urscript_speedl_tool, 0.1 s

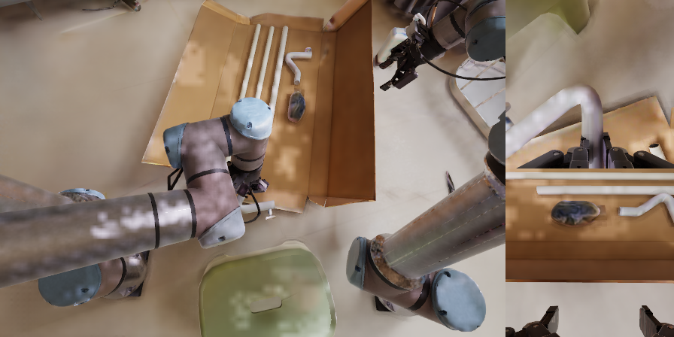R 420 595 543, -41 91 7, 17 1 98, 86. L -37 635 176, -9 99 -15, -86 0 51, 16. Camera 756, -2 94 35, 100 2 0

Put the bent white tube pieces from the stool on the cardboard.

speedl(in_tool([0.000, 0.000, 0.000, 0.00, 0.00, 0.00]), a=5) # right
rq_move(3) # right
speedl(in_tool([-0.256, 0.028, 0.002, -0.17, 0.09, 0.72]), a=5) # left
rq_move(254) # left
